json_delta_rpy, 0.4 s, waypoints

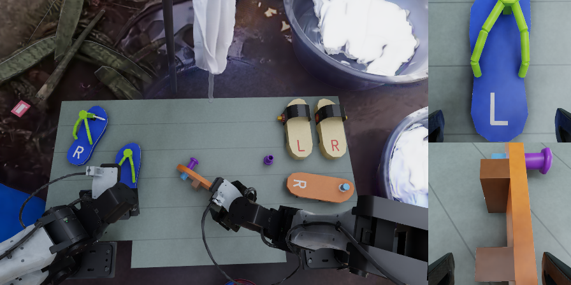R 141 -28 133, 41 59 -70, 82 -57 0, 67. L 160 235 155, 49 0 -87, 1 -100 0, 88. Camera 55 3 883, 31 -3 -95, -3 -100 2

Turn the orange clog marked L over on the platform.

{"right": {"position": {"x": 4.8, "y": 0.5, "z": -11.1}, "rotation": {"roll": -0.9, "pitch": 0.2, "yaw": 0.9}, "grip": 0.70}, "left": {"position": {"x": 0.1, "y": 0.1, "z": 0.1}, "rotation": {"roll": 0.0, "pitch": -0.1, "yaw": 0.0}, "grip": 0.90}}
